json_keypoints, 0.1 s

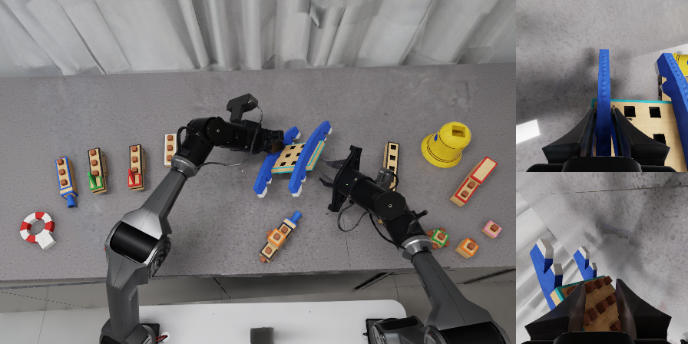R 372 -160 98, 68 45 -57, -72 31 -62, 31. L 437 -48 91, 23 -65 -72, -18 -76 63, 14. Camera -6 -8 888, 42 1 -91, -2 -100 -2
{"right": {"points": [289.8, -214.3, 167.0, 390.2, -168.1, 113.8, 353.2, -152.3, 82.2]}, "left": {"points": [408.7, 30.2, 176.9, 433.5, -61.1, 101.2, 439.6, -35.4, 79.9]}}

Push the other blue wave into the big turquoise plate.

{"right": {"points": [286.0, -212.5, 167.4, 385.3, -163.2, 114.5, 346.9, -147.8, 82.5]}, "left": {"points": [398.3, 38.6, 200.8, 428.3, -53.4, 129.2, 428.3, -39.8, 114.6]}}
